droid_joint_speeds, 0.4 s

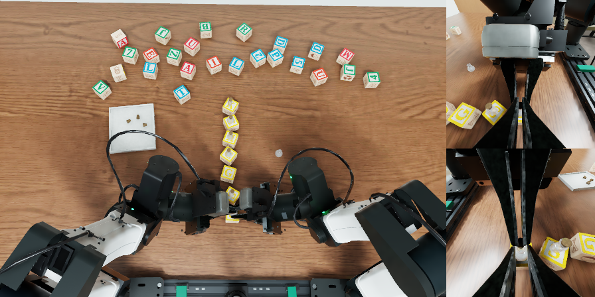R joints 30 97 15 38 -54 -38, 171 0 44, -2 90 -43, 100 2 -1, 17. L joints -28 83 14 25 54 36, 171 15 76, 3 -91 -41, -100 -4 2, 7. Camera 20 42 877, 34 -1 -94, 0 -100 2

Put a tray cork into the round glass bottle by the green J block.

[0.00, 0.00, 0.00, 0.00, 0.00, 0.00, 0.87, 0.00, 0.09, 0.00, 0.05, 0.01, -0.06, 0.97]
